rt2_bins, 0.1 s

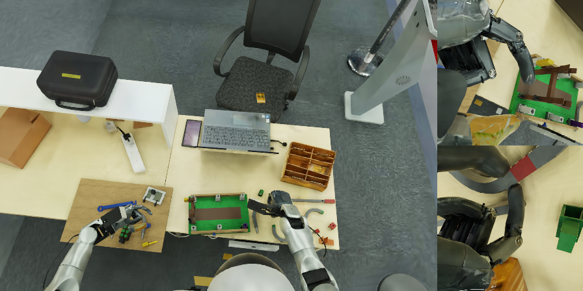R 453 -181 14, -1 19 -98, 100 5 0, 11, tips 29 115 122, 18 133 131, 2 107 74, -19 110 78, -39 109 74. L 315 309 220, -27 -94 -19, -93 20 31, 35, tips 55 -109 117, 59 -152 129, 28 -105 68, 7 -114 72, -12 -119 68. Camera 74 43 1320, 46 1 -89, 5 -100 1

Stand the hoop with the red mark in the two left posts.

0 128 128 129 128 127 128 255 128 128 128 128 128 128 128 128 128 128 128 128 128 128 128 128 128 128 128 128 128 149 128 128 128 128 128 128 128 128 128 128 128 128 128 128 128
